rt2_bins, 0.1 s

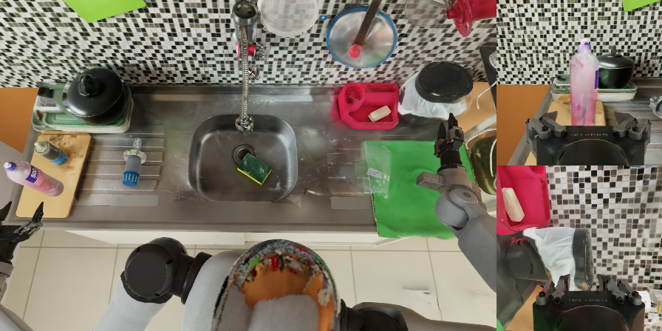R 647 -398 308, 99 9 -13, 13 2 99, 44. L 36 733 244, 92 28 -26, 29 -96 0, 93. Camera 26 38 1139, 34 11 -94, 30 -95 0

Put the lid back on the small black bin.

0 126 128 128 129 128 127 143 128 128 128 128 128 128 22
